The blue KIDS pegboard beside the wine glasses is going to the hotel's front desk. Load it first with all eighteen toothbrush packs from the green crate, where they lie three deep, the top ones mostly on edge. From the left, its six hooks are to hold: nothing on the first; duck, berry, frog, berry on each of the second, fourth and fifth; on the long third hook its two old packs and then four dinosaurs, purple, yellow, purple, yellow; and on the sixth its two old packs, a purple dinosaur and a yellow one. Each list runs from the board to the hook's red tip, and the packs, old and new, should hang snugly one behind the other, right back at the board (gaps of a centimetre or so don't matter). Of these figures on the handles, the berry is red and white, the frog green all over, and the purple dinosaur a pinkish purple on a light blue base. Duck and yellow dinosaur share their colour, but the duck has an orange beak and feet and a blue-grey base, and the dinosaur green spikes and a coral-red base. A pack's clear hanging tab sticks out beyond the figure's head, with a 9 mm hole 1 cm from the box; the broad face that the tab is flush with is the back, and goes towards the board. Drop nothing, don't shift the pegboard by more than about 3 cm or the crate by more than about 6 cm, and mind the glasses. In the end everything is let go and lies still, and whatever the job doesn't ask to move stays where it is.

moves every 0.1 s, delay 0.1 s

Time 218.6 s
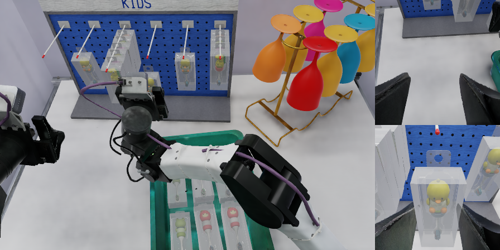C550 R470630400511485598599496488048 L420618357514526596599499486067

R499479507506496504490
R499479507506497504490
R500480506505497505490
R501482504505498505490
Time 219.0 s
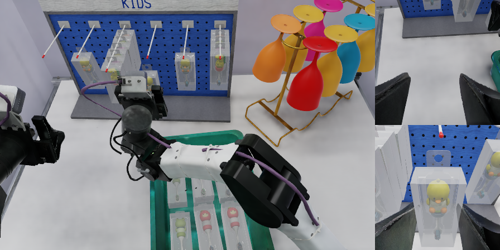C550 R470628402509484598599497490048 L420618357514526596599499486067

R501488502503499503490
R500492500502500502490
R500494498
R500496498
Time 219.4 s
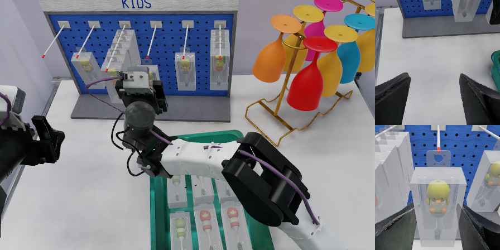C550 R470625403508481598600500491048 L420618357514526596599499486067

hold
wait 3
R500500501
R500500503
R500500503
